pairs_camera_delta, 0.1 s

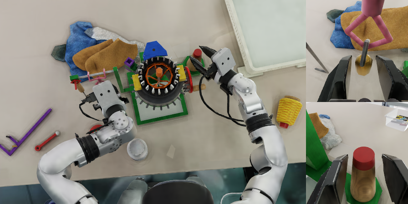R 130 -136 894, -65 -63 43, 75 -64 18, 41. L -141 -41 895, -39 -64 66, 90 -43 11, 30. Camera 927, 0 -26 -96

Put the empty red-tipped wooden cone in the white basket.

R: position x=-3 y=+0 z=+2 rotation rx=+0.0 ry=+0.1 rz=-0.5 grip=+1 | L: position x=-1 y=-1 z=+0 rotation rx=+0.0 ry=-0.2 rz=-0.2 grip=+1
